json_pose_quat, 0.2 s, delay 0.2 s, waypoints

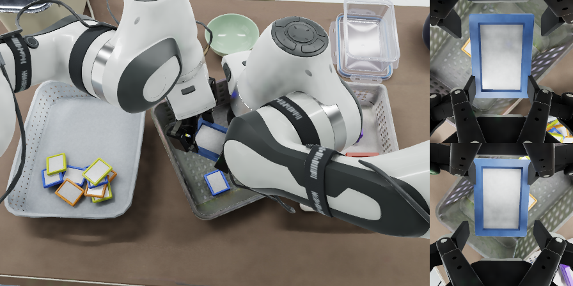R 399 2 141, 8 22 -97, 94 -35 0, 87. L 422 63 138, -6 -16 -99, -93 36 0, 66. Camera 11 -2 858, 48 4 -88, 8 -100 -1
{"right": {"position": [0.399, 0.002, 0.141], "rotation": [0.068, -0.816, -0.566, -0.098], "gripper": 0.087}, "left": {"position": [0.422, 0.063, 0.138], "rotation": [0.069, 0.562, -0.823, 0.048], "gripper": 0.066}}

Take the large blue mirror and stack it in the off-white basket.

{"right": {"position": [0.401, 0.007, 0.133], "rotation": [0.068, -0.815, -0.568, -0.098], "gripper": 0.088}, "left": {"position": [0.420, 0.064, 0.138], "rotation": [0.071, 0.560, -0.824, 0.049], "gripper": 0.051}}
